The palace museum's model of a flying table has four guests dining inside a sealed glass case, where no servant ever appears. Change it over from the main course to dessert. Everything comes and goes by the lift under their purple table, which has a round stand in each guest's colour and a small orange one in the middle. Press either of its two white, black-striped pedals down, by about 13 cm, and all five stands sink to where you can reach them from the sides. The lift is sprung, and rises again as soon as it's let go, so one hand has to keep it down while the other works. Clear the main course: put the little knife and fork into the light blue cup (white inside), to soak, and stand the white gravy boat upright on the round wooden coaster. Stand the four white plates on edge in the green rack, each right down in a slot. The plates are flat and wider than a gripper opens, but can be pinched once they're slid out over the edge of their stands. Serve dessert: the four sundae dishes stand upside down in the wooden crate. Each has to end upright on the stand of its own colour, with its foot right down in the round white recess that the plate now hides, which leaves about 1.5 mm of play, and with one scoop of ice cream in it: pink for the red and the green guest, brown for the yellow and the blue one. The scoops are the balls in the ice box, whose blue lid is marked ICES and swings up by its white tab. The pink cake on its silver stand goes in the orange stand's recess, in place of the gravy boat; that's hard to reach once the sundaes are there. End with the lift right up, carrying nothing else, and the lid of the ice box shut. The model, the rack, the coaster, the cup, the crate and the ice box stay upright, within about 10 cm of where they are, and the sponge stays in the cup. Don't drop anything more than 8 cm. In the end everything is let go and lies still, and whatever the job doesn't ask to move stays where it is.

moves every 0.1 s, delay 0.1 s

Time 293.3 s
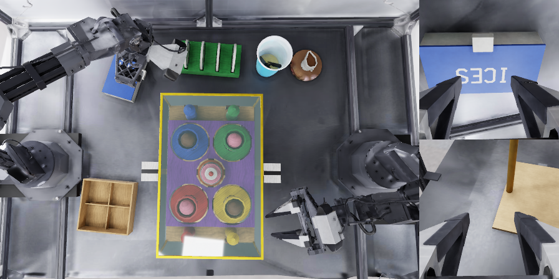C585 R536680211411538476474500597040 L453682316482598503471498404044

L504487499
L504491500
L504492500
L504492500
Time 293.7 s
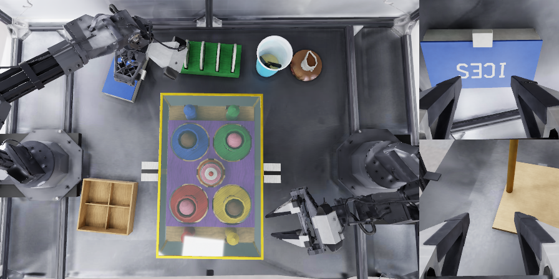C585 R536680211411538476474500597040 L454679316482598503471498404044

L503494500
L502497500
hold
hold
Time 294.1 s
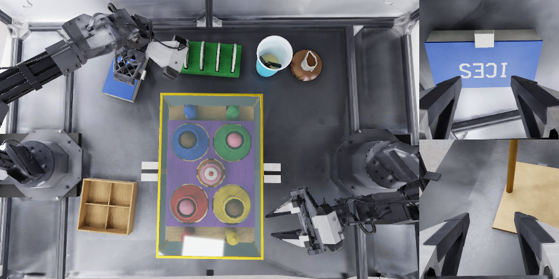C585 R536680211411538476474500597040 L455678316484599504470499405044

hold
hold
hold
hold
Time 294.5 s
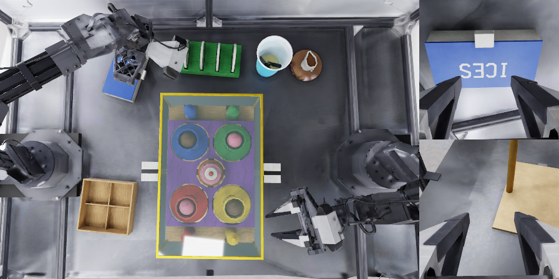C585 R536680211411538476474500597040 L455678316484599504470499405044

hold
hold
hold
hold
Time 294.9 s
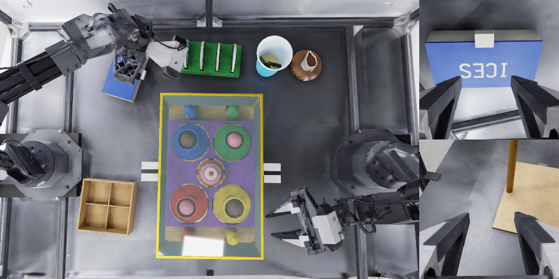C585 R536680211411538476474500597040 L455678316484599504470499405044

hold
hold
hold
hold
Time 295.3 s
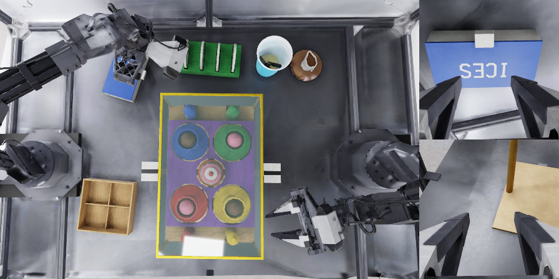C585 R536680211411538476474500597040 L455678316484599504470499405044

done
